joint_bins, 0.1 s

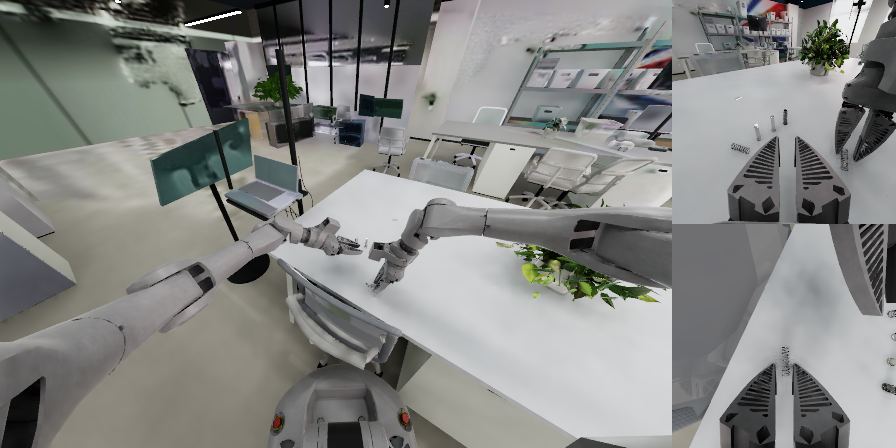R joints 20 -56 -94 -108 38 -54 35, 478 -146 18, 7 25 -97, 97 -24 0, 29. L joints 7 27 56 -62 -28 8 -50, 611 -82 88, 19 -84 -50, -97 -23 0, 28. Base. Camera 53 25 667, 78 -2 -62, -2 -100 0

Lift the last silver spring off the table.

128 128 128 128 128 128 128 49 128 128 128 128 128 128 128 64 128 128 128
